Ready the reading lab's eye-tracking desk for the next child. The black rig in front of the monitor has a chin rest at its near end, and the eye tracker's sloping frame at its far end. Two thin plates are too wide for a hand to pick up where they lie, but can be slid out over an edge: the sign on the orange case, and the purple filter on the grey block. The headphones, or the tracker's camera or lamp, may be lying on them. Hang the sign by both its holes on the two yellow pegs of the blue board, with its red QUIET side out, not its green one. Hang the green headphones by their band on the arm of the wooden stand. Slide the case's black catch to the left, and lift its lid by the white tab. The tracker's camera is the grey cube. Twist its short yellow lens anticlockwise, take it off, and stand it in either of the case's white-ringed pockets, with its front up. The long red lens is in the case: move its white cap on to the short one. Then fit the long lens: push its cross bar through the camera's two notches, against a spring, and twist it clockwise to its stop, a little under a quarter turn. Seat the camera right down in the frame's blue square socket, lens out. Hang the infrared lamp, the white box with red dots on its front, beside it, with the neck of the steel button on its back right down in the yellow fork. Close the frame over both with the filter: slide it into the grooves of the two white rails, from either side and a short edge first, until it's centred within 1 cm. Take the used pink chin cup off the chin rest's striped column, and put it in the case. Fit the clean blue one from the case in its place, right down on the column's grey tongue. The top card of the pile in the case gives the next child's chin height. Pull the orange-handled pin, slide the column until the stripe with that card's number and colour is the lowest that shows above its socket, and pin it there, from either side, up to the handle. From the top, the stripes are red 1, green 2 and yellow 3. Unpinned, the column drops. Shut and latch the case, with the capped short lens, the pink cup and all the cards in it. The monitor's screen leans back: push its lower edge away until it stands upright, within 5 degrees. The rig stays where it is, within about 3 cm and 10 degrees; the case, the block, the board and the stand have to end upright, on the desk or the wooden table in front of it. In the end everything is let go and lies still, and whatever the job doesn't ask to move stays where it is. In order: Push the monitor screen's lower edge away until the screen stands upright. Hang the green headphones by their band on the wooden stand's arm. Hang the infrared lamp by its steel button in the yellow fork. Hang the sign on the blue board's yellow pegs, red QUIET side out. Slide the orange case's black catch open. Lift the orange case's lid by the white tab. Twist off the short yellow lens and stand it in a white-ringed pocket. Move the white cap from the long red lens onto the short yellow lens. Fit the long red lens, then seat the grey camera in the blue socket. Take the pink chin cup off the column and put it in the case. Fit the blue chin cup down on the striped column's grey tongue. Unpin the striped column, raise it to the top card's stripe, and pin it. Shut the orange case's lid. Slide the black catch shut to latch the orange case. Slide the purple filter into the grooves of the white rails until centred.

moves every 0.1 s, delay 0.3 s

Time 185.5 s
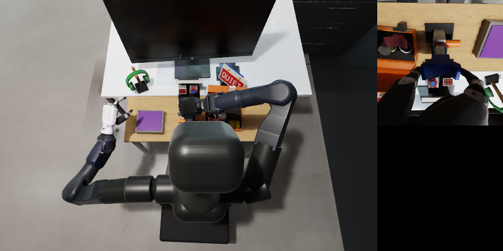C572 R497735346499597525400499501065e575657334 L430723354566529569476421557059e381728256

hold
R500500501500500500522
R500500501500500500522
R500500500500500500518
R500500500500500500505
hold
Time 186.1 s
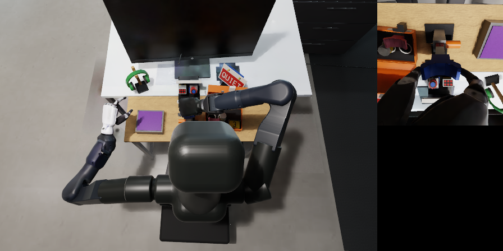C572 R497736346499597525400499501070e575657334 L430723354566529569476421557059e381728256

hold
hold
R500489497 L509506498497502498481
R500478494 L518511496494504497481
R500477495498500502462 L527517494492506495493
R500478498496500504462 L531521494491507494500
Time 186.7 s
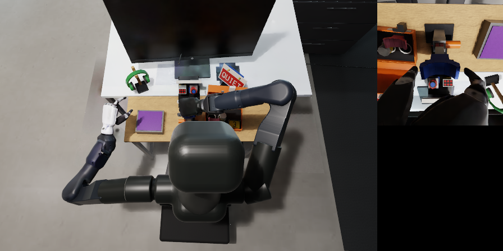C572 R497736345499597525400499501078e576657334 L430724354566530569476422557056e381728256

R501484499495501504487 L530521494491506494500
R501489501495502505500 L529520495491507494500
R501494501494502506500 L531522495491508493500
R501496501493502506500 L531522495491508493500
R502499502495502503500 L521514497494505495500
